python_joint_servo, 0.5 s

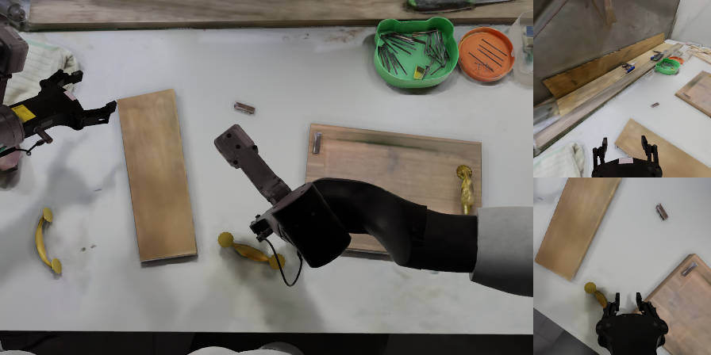R joints 77 11 -105 -105 125 38 -55, 283 107 64, 17 27 -95, 83 -55 0, 33. L joints 24 27 -45 -111 -2 37 -66, 360 427 147, 74 -31 -59, -40 -92 -2, 71. Camera 141 43 866, 24 11 -97, 32 -95 -3
right.servo_j([1.347, 0.184, -1.837, -1.829, 2.190, 0.655, -0.960])
right.gripper.move(0.033)
left.servo_j([0.417, 0.471, -0.789, -1.939, -0.039, 0.644, -1.154])
left.gripper.move(0.071)

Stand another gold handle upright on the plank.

right.servo_j([1.329, 0.136, -1.848, -1.852, 2.051, 0.836, -0.828])
right.gripper.move(0.034)
